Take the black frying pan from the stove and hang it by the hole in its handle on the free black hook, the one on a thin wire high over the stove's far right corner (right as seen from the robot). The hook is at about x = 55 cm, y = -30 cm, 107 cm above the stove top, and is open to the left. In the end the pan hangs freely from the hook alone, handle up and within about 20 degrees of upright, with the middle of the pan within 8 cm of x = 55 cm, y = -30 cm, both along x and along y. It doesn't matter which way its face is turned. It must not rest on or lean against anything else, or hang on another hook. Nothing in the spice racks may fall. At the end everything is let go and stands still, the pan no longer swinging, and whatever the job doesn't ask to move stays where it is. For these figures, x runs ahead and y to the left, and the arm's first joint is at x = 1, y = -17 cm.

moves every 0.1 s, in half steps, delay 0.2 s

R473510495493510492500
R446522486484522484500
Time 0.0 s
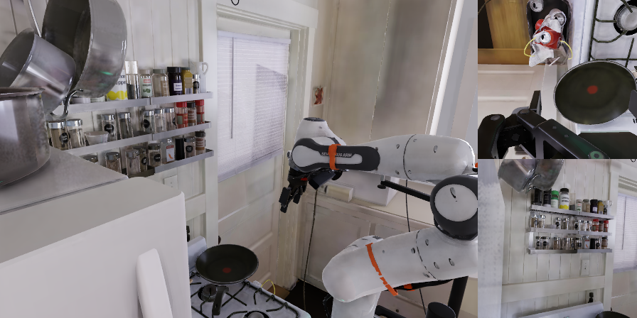C517 R547620504485598516437502422089e621561392

R444522485484522484500
R433526486478526479500
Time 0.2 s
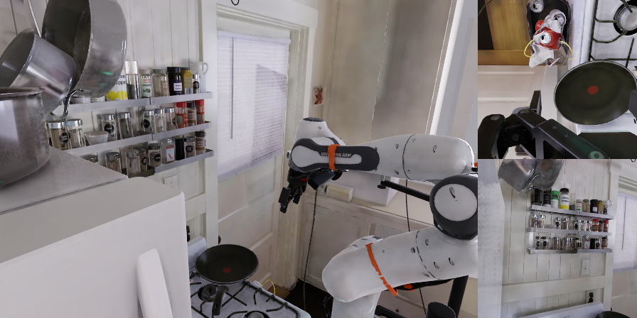C517 R545621503487598515434502425089e619559393

R425526486474530477500
R438518489477526480500
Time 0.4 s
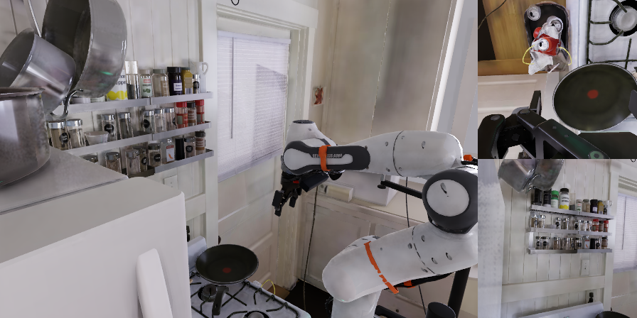C517 R542624502491599512431503427089e616557395

R431522489474528481500
R428528486472532480500
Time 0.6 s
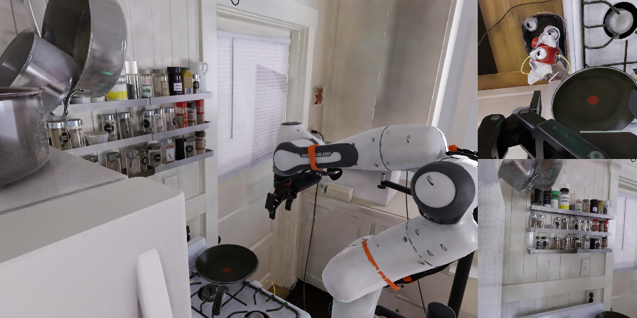C517 R537626501496600508427503432089e611553399

R439522487475528484500
R433528486473528483500
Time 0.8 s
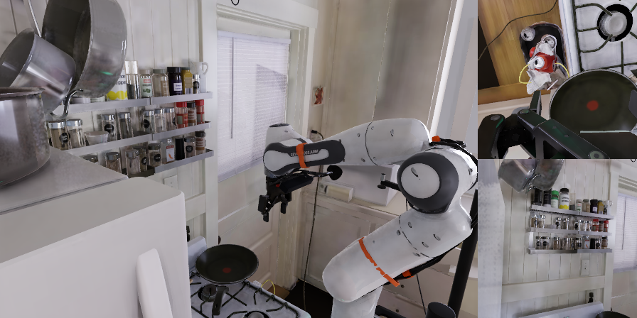C517 R533629499501600502423502437089e606549404

R430532482471530482500
R438526484474528486500
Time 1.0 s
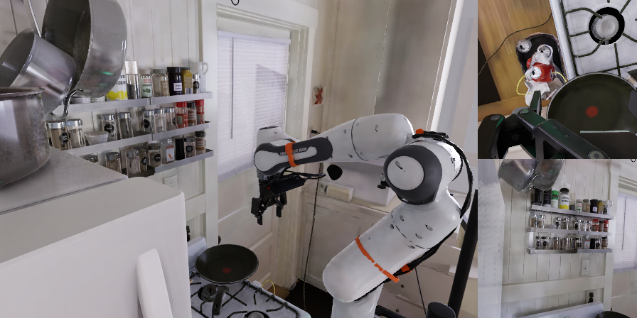C517 R528632498505600496419502442089e601546409

R433532484472528485500
R429538479470532484500
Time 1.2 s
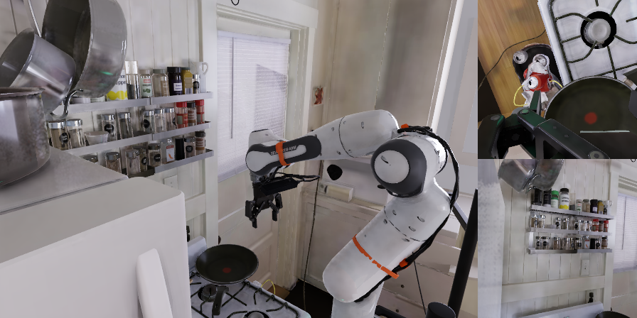C517 R524635497508599490415501448089e596544414

R437530482474528486500
R434536480471528486500
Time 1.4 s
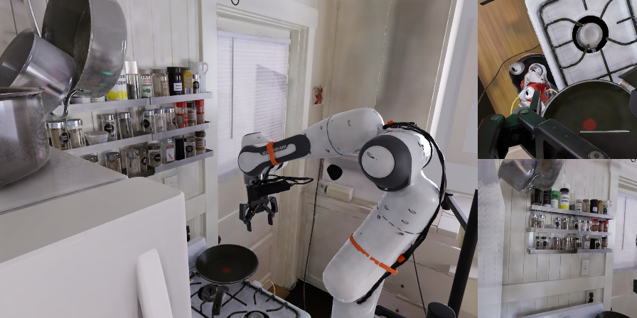C517 R520638495510598483412501453089e590543419

R430540478468530487500
R438534480472526489500
